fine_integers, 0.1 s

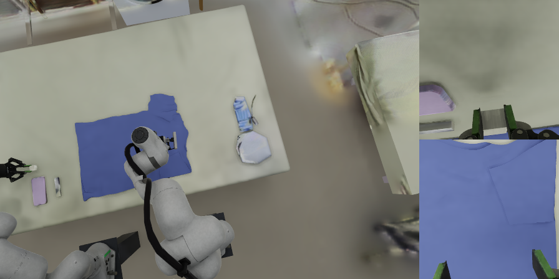R 489 -157 186, -1 0 -100, -100 0 1, 88. L 562 617 46, 0 -57 -82, 100 0 0, 27. Camera 257 -378 1449, 17 -4 -98, -22 -98 0
48904,-15705,18582,22148,-22200,-48,8755,56164,61731,4568,18727,18702,-5907,2733

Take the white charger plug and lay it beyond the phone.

48909,-15700,18581,22155,-22203,-28,8748,56003,61842,4188,18739,18741,-5926,1387
